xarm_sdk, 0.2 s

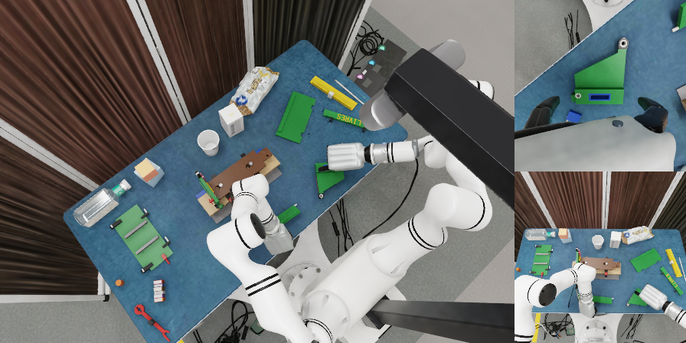R 279 -243 108, 0 0 -100, 57 82 0, 97, tips -7 44 130, -8 157 136, -15 88 81, -33 87 76, -52 92 73. L 267 48 38, 49 -21 -85, -84 15 -52, 31, tips -7 72 138, -6 125 145, 6 89 89, 23 90 84, 42 97 82. Camera 139 207 1201, 26 -21 -94, -64 -77 0
right.set_servo_cartesian([278.7, -243.4, 107.8, 180.0, 0.2, 144.9])
right.set_gripper_position(801)
right.move_thumb(-7.4, 44.3, 129.7)
right.move_index(-8.2, 156.9, 136.0)
right.move_middle(-15.0, 88.0, 80.7)
right.move_ring(-32.9, 87.4, 75.9)
right.move_little(-51.9, 92.2, 72.7)
left.set_servo_cartesian([266.7, 47.8, 38.2, -148.3, -6.0, -103.7])
left.set_gripper_position(258)
left.move_thumb(-7.3, 71.7, 137.7)
left.move_index(-5.6, 125.3, 144.7)
left.move_middle(5.6, 89.0, 88.8)
left.move_ring(23.4, 90.3, 84.2)
left.move_little(41.9, 97.1, 81.7)

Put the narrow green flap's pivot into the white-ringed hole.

right.set_servo_cartesian([278.8, -243.3, 107.8, 180.0, 0.2, 144.9])
right.set_gripper_position(850)
right.move_thumb(-7.4, 45.0, 129.9)
right.move_index(-8.3, 156.2, 136.1)
left.set_servo_cartesian([266.6, 47.7, 32.1, -148.6, -5.9, -103.8])
left.set_gripper_position(235)
left.move_index(-5.6, 125.4, 144.8)
